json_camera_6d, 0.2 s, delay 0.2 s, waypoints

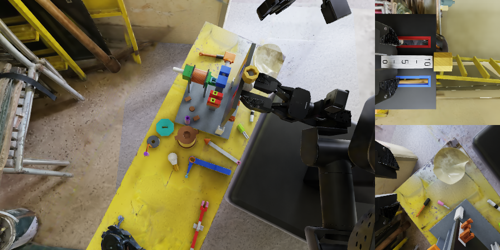R 228 -317 751, -25 14 96, -86 43 -29, 25. L 154 -96 691, -94 -33 -6, 32 -93 18, 20. Camera 913, 0 -20 -98
{"right": {"position": [0.228, -0.317, 0.751], "rotation": [0.450, 0.893, -0.014, -0.857, 0.428, -0.286], "gripper": 0.025}, "left": {"position": [0.154, -0.096, 0.691], "rotation": [0.115, -0.151, -0.982, 0.317, -0.931, 0.181], "gripper": 0.020}}

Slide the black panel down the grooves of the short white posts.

{"right": {"position": [0.228, -0.317, 0.750], "rotation": [0.452, 0.892, -0.012, -0.856, 0.430, -0.287], "gripper": 0.026}, "left": {"position": [0.154, -0.093, 0.702], "rotation": [0.120, -0.168, -0.978, 0.317, -0.927, 0.199], "gripper": 0.001}}
